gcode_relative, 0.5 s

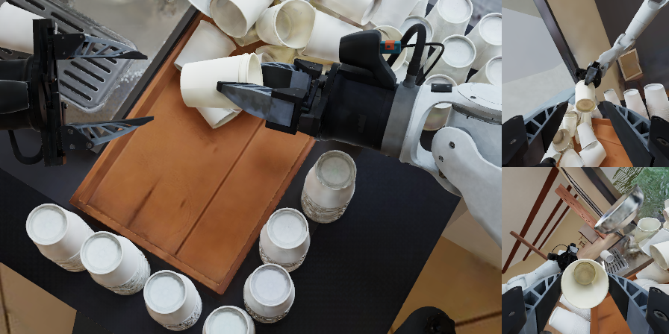R 439 97 207, 10 99 -7, 66 -12 -74, 58. L 413 199 216, 23 -97 -2, -89 -20 -41, 58. Camera 143 28 959, 27 5 -96, 19 -98 0

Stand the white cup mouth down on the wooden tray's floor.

T1 G91 G1 X-2.4 Y5.4 Z5.3 A3.5 B-1.7 C1.1 S54.5
T2 G91 G1 X0.0 Y0.0 Z0.0 A0.0 B0.0 C0.0 S57.8
